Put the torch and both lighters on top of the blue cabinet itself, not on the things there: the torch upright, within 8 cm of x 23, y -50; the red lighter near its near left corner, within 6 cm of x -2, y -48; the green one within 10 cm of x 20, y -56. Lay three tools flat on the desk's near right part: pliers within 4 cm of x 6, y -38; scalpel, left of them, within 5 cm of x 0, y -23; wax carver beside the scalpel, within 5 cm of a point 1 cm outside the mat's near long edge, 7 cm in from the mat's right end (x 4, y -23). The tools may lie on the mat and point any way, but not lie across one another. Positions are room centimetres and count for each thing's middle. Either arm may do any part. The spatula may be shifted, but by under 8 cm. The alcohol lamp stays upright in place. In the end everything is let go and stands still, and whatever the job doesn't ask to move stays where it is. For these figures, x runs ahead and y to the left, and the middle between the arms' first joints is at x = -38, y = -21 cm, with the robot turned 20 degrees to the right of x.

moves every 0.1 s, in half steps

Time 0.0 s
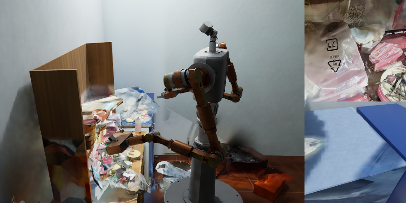C520 R519693813412533535537498593084e665680764 L433695599414537534537500593084e575681545

R505496481501496502500
R509492464503494501500 L502502504
R517488432503488503500 L502502504
R521484406505484507500
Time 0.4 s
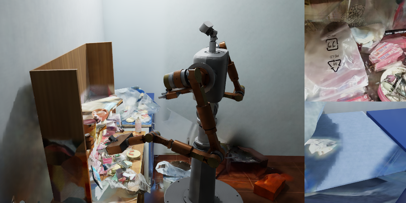C520 R521690801409529529530499595084e670677762 L433695599414537534537500593084e575681545

R512490391505480502491
R502494382506478498491
R486500380505478496500
R473506381505478491500
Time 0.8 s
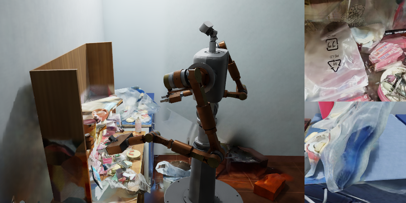C520 R521689774406530514513496599076e673675759 L433695599414537534537500593084e575681545

R461510386505478487491
R452512392505478485492
R446514399502478480500e415544462
R441516406501478476500e394548465
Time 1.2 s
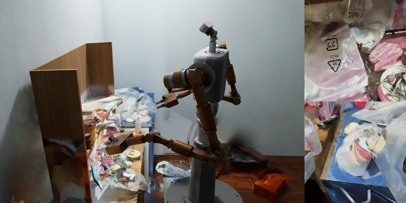C520 R510693750410543498495494600068e657683752 L433695599414537534537500593084e575681545

R433516413500478474500
R432516420499476472500
R434514430499478472500e348538516
R435516439500482474500e348528532
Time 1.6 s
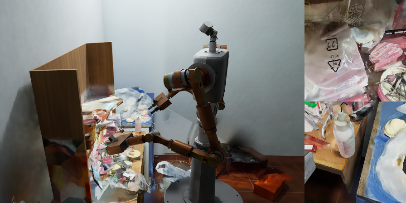C520 R497697732423561482476498597068e629691751 L433695599414537534537500593084e575681545

R444516454500486480500
R451518466501490487500
R463520483501496493500e442504538
R472522495e465504552
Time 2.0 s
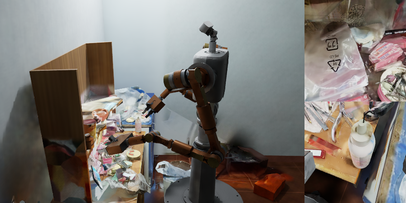C520 R488701725430568478471501596068e612693755 L433695599414537534537500593084e575681545

R484514504
R496504506
R498502505
R498502505
R500502506
R500502506
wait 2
R490514498
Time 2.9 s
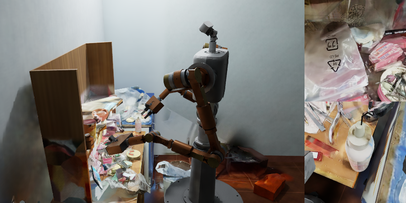C520 R486702725430568478470500596068e610693759 L433695599414537534537500593084e575681545

R481528495
R474538494e481500527
R467542490e475500534
R470538495
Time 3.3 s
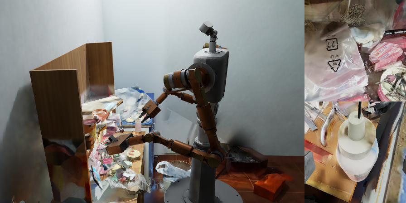C520 R481711724430568479471500596068e607693762 L433695599414537534537500593084e575681545

R476532495
R482522494
R490512496e484498524
R496504500500500500467e489500524
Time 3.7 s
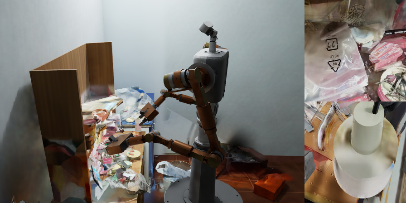C520 R477715722430568478471500596058e604693764 L433695599414537534537500593084e575681545

R497502503502498499467
R498500501500500500488
hold
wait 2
R500486500500500500506
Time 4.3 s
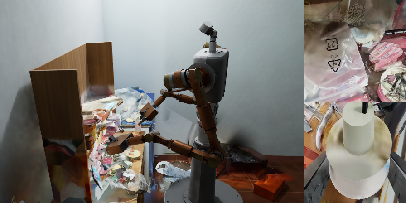C520 R477715722430568478470500596038e603693766 L433695599414537534537500593084e575681545

R500470500
R502460499
R500452500e474496515
R498462501e474496522
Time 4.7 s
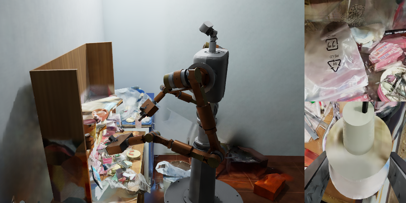C520 R477707723430568478471500596038e600692766 L433695599414537534537500593084e575681545

R497474503
R498486501
R499496498
hold
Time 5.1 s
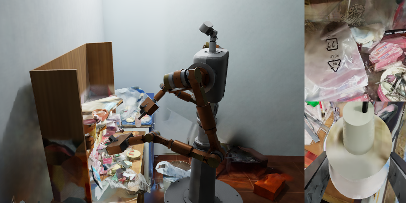C520 R477704723430568479470500595038e597692768 L433695599414537534537500593084e575681545

hold
R480492509
R461484516496498502500
R430472530493498503500
R407466542493498503500
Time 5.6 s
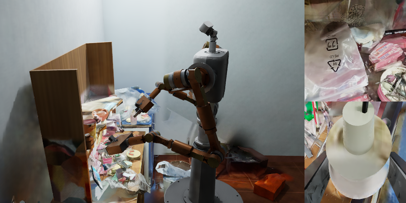C520 R466700727430567475469503595038e588689771 L433695599414537534537500593084e575681545

R390468553493500505500e411468542
R382476561495500504500
R382488565499502503500
R381496563
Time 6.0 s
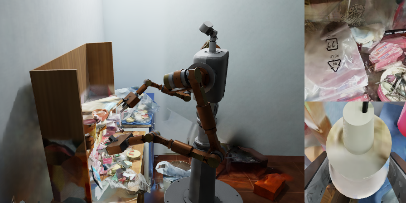C520 R441697740428565474470505595038e570681778 L433695599414537534537500593084e575681545

R393510545504506498500
R404518530507508497500
R427532511507506497500
R448540500507504497500
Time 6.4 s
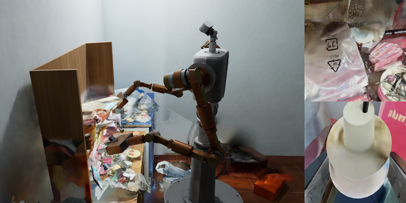C520 R423702746428567481475501597038e556673778 L433695599414537534537500593084e575681545

R475536498
R493532499
R498520501
R502512499
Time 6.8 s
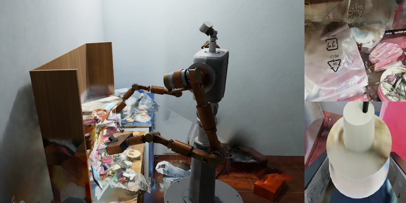C520 R420708746429568482476500597038e554672776 L433695599414537534537500593084e575681545

R502506499500500500519
R499502498500500500519
hold
hold
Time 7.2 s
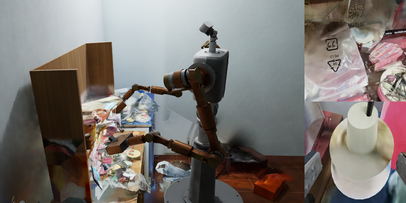C520 R420709746429568482476500597057e555673776 L433695599414537534537500593084e575681545

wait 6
R515484505
R530470509
R544460512
R556452513
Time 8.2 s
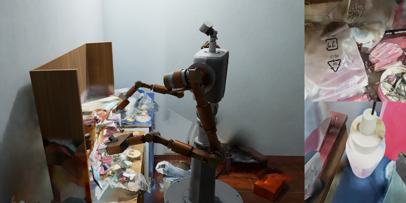C520 R428701746429568481474500597057e559675779 L433695599414537534537500593084e575681545

R559462501506490498500
R559474486511480495500
R562486472515468494500
R563496460516458491500
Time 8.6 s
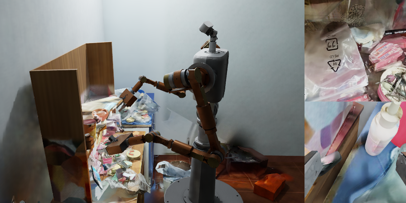C520 R442697742436573474456493590057e562676784 L433695599414537534537500593084e575681545

R562504456518458490500
R561506455518458490500
R558510452518456490491
R552516450518456490491
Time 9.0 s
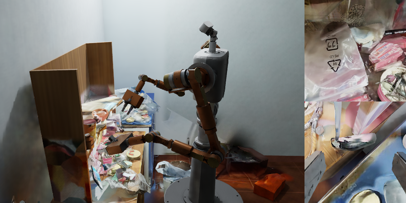C520 R455699732452581466428486569050e560674787 L433695599414537534537500593084e575681545

R550520448517456489500
R547524447517456489500
R544526449517456489491
R542526445517456489491
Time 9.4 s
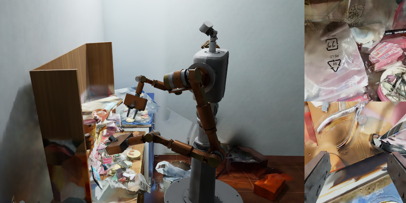C520 R465705721472589464409486538042e554671786 L433695599414537534537500593084e575681545

R544524445517456489500
R546524444517454489500
R545526446517456489500
R545526446517458489500e471486447
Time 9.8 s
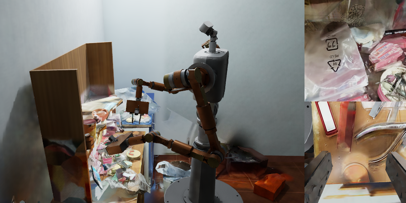C520 R476711709491595470400492503041e547666779 L433695599414537534537500593084e575681545

R540524451515462489500e477490445
R537524454513466490500
R526526465510474493500
R519528473507482495500
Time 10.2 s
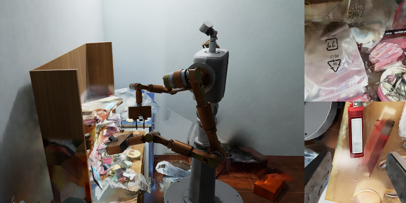C520 R483717700504598479402499479041e543664769 L433695599414537534537500593084e575681545

R510530483503490497500
R503530492
R501516497
hold
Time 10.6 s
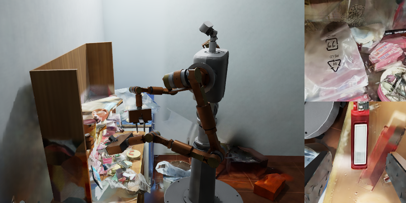C520 R483721699505598479403500477041e543665767 L433695599414537534537500593084e575681545

hold
hold
R500518496
R501534493
R503538492
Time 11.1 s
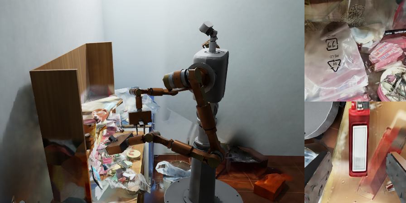C520 R483725698505598479403500477041e544666766 L433695599414537534537500593084e575681545

R503538492
R502526495
R502516495
R501508497501502502469
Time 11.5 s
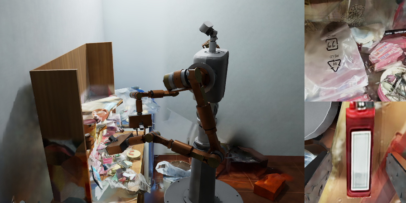C520 R483730697504598479403500477030e545667765 L433695599414537534537500593084e575681545

R500502500501502502469
R501500502500500500489
R500500500500500500492
R500500500500500500493
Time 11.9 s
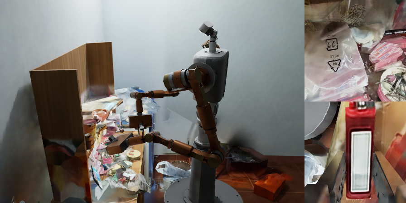C520 R483731697504598479403499477017e545667765 L433695599414537534537500593084e575681545

R502500499500500500493
R500476500
R500452500
R500454500
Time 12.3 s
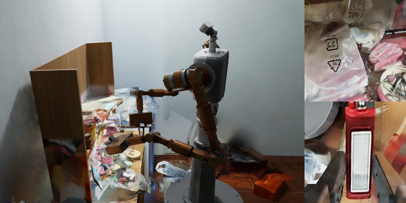C520 R484725697505598480403500476017e544666765 L433695599414537534537500593084e575681545

R497460499
R500480500
R500494500
hold
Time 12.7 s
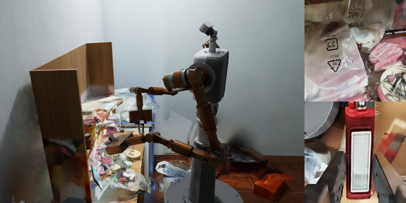C520 R484721697504598480403499476017e543665766 L433695599414537534537500593084e575681545

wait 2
R501498508500510500490
R504496516500518500490
R511492530500532500490
R515488541498546501490
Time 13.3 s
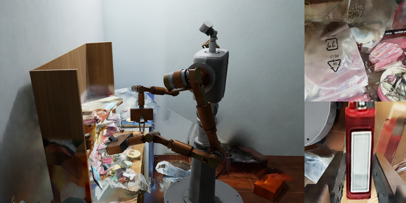C520 R486719701500598479400499496017e547668769 L433695599414537534537500593084e575681545

R517490549500552500490
R517490551500556500490
R519492551500556500490
R521496554500556500490
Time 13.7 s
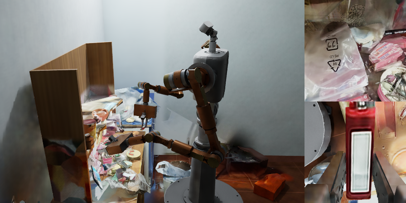C520 R489717712491598481408500539017e557675775 L433695599414537534537500593084e575681545

R520498552500556500490
R520502552500556500490
R520502552500558500490
R521504554500558500490
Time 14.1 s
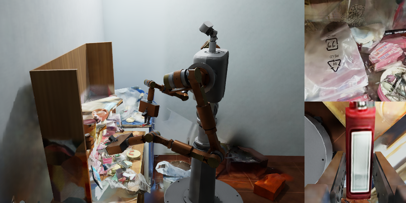C520 R493717723484598486434500575017e567681777 L433695599414537534537500593084e575681545

R521506554500556500490
R520506552500556500490
R518508547500550500490
R516510543500544500490
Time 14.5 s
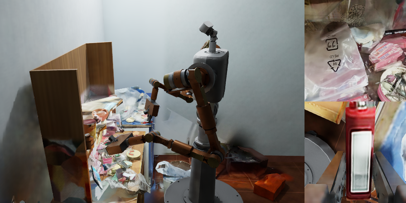C520 R497718734480598494470500595017e576685777 L433695599414537534537500593084e575681545

R513514531500534500490
R510518524500524500490
R505524513500512500490
R501528502
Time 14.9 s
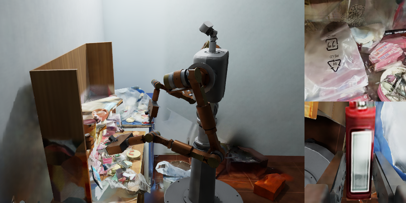C520 R498722739479598497485500599017e581687776 L433695599414537534537500593084e575681545

R500520500
R502512499
R500504500500500500514
R500502500500500500508
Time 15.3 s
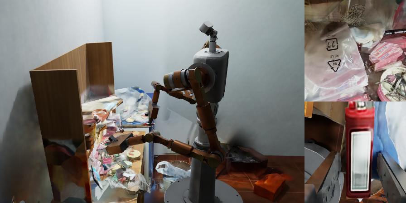C520 R498724739479598497485500599027e582687776 L433695599414537534537500593084e575681545

hold
hold
hold
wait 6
R500476500
